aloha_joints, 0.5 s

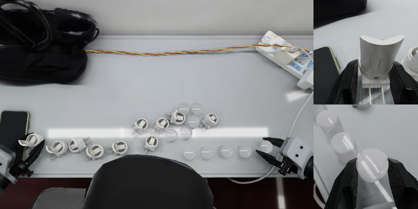R joints 14 -54 -14 12 22 -13 76, 173 -253 41, 34 70 -63, 90 -43 0, 31. L joints 40 33 29 17 -38 -28 -64, 105 314 34, 85 -34 -40, -37 -93 0, 31. Camera 95 6 707, 21 3 -98, 15 -99 0
[0.695, 0.576, 0.514, 0.298, -0.658, -0.485, -1.117, 0.38, 0.252, -0.945, -0.243, 0.210, 0.385, -0.223, 1.330, 0.38]

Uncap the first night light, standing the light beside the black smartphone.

[0.649, 0.558, 0.495, 0.416, -0.626, -0.547, -1.154, 0.21, 0.240, -0.923, -0.203, 0.253, 0.339, -0.260, 1.318, 0.20]
